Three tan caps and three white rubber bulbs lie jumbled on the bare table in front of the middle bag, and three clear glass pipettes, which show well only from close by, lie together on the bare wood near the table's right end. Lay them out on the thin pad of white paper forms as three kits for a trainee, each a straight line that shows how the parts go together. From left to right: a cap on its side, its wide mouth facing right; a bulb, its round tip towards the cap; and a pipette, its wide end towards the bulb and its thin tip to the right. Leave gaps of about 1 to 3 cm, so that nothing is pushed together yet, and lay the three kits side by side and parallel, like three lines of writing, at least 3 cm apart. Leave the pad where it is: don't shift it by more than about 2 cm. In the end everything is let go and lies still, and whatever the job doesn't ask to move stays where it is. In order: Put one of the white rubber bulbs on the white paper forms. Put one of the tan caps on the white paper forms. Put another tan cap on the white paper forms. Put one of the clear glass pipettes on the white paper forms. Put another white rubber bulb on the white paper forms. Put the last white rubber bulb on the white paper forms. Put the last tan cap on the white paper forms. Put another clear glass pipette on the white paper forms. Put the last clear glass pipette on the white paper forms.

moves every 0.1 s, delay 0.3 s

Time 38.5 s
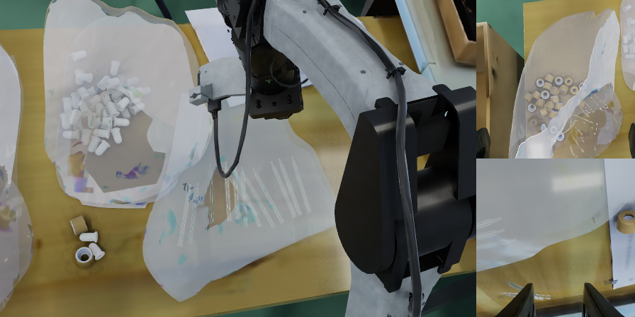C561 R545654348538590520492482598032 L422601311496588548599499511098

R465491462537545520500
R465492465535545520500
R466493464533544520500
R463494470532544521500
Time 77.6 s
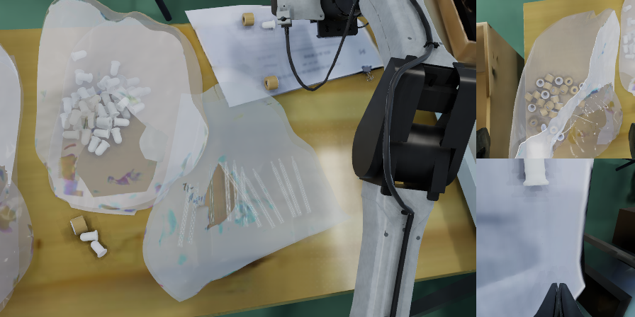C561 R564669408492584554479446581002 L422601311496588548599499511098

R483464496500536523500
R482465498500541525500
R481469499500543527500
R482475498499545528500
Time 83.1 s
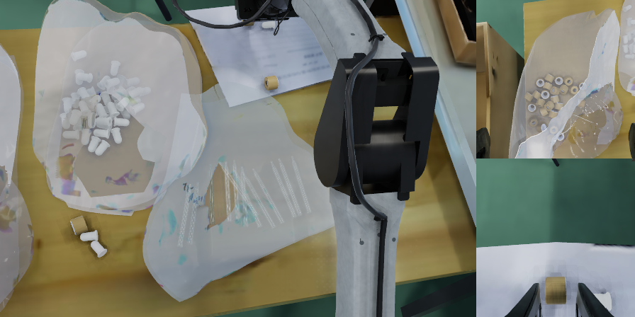C561 R537666406490585552597498522025 L422601311496588548599499511098

R499523496496499499500
R499523496496499499500
R499523496496499499500
R499524496496499499500
R499524496496499499500
R500522496496499499500
R499517497497499499500
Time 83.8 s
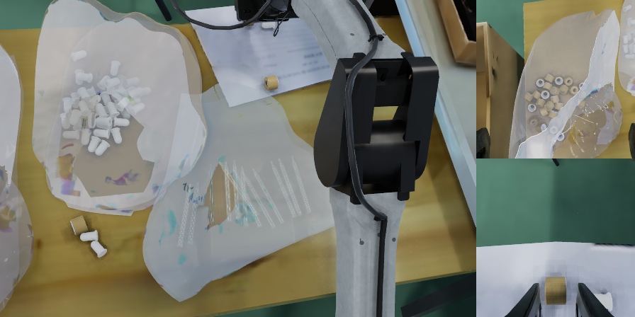C561 R537666407490585552597498522025 L422601311496588548599499511098

R499514497
R499514497
R499514497
R499514497
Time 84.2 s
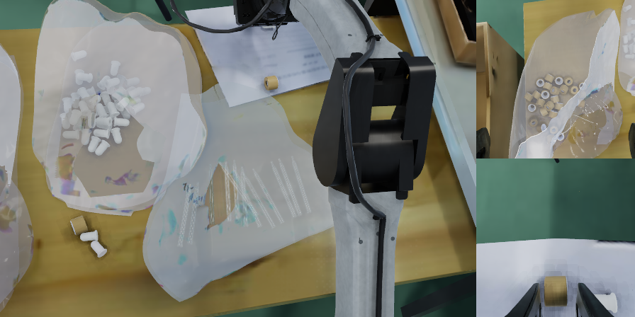C561 R537669406490585551597498522025 L422601311496588548599499511098

R499513498
R499513498
R499513498
R499513498
R499513498
R499513498
R499513498
R499512498
R499508498
R499504499
R499503499
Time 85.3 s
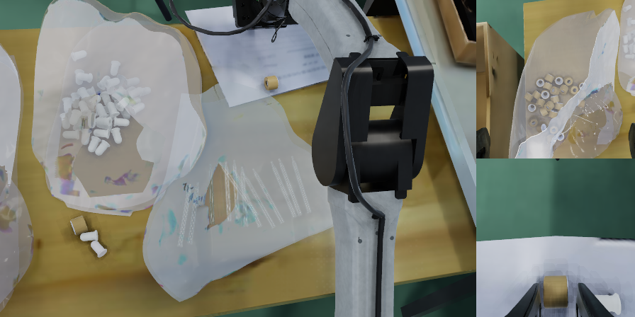C561 R537670406490586550597498522025 L422601311496588548599499511098

R499503499
R499503499
R499503499
R499503499
R499503499
R499503499
R500503499
R500503499
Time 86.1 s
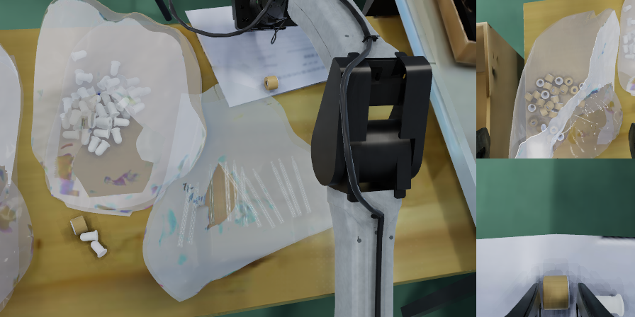C561 R537671406491586550597498523025 L422601311496588548599499511098

R500503499
hold
hold
R500501500499500500487
R500501500499500500487
R500500500500500500493
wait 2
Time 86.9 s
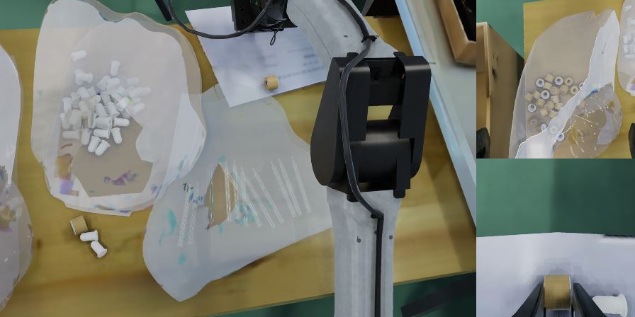C561 R537672405491586549597497523018 L422601311496588548599499511098

hold
R500488498
R500477497501500501507
R500469497502500501500
R500462498503500501500
R500464494501500501500
R500467491500500500500
R500471493500500501500
R499475496
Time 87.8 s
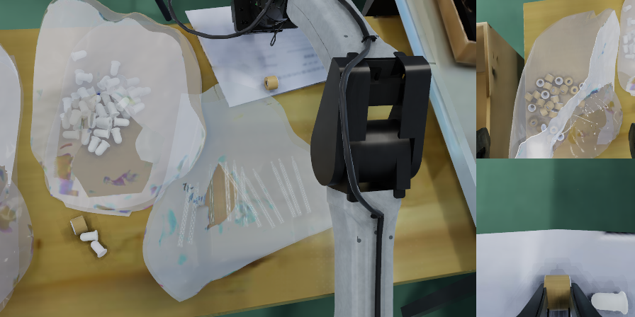C561 R537672405491587548597497523016 L422601311496588548599499511098

R499478498501500501500
R499481498
R499483498500500501500
R499485497
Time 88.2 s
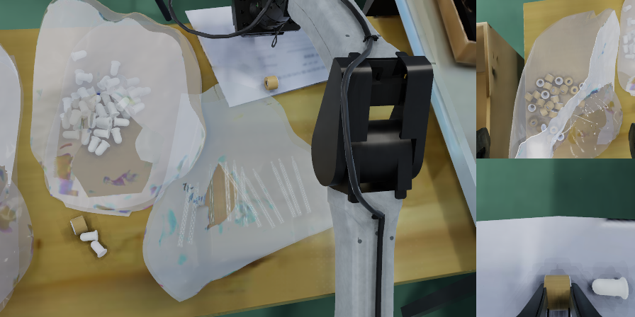C561 R537672403491589545597498523016 L422601311496588548599499511098

R499484499501500501500
R498484502503500501500
R498484502
R499484502
R499484502
R499484501
R499484501
R499484501
R499484501
R499484501
R499484501
R499484501
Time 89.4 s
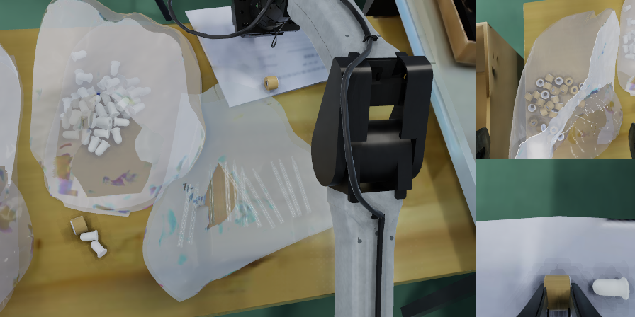C561 R537672403491589546597498523016 L422601311496588548599499511098

R499484501
R499484501
R499484501
R499484501
R499486501
R499490500
R499496499
hold
R500502499
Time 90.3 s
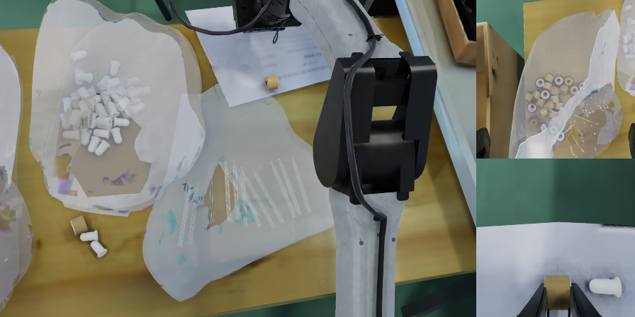C561 R537669403491587548597498523016 L422601311496588548599499511098

hold
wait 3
R500504499
R500507500498501500500
R500510500
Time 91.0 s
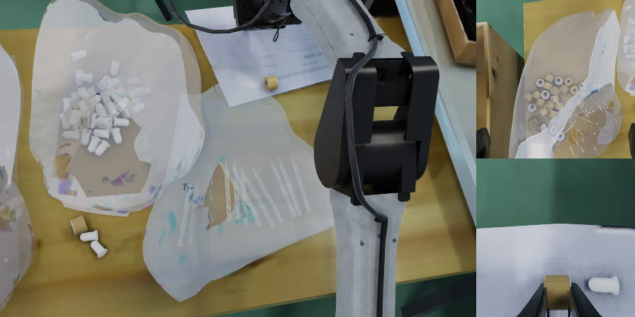C561 R537668403491587548597497523016 L422601311496588548599499511098

R500511500
R500511501
R499510501
R499510501
R499510501
